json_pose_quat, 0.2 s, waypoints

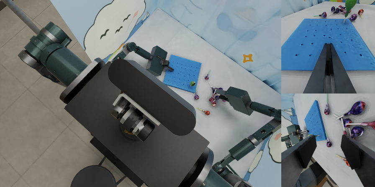R 433 -211 106, 6 68 -73, 6 -73 -68, 45. L 405 86 31, 33 -78 -53, -92 -39 0, 0. Camera -12 -26 1006, 18 16 -97, 65 -76 0
{"right": {"position": [0.433, -0.211, 0.106], "rotation": [0.364, -0.930, -0.016, -0.040], "gripper": 0.045}, "left": {"position": [0.405, 0.086, 0.031], "rotation": [0.268, 0.731, -0.480, 0.403], "gripper": 0.000}}

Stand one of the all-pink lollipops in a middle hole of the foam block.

{"right": {"position": [0.443, -0.233, 0.103], "rotation": [0.330, -0.931, 0.155, 0.029], "gripper": 0.046}, "left": {"position": [0.404, 0.086, 0.031], "rotation": [0.268, 0.732, -0.480, 0.403]}}
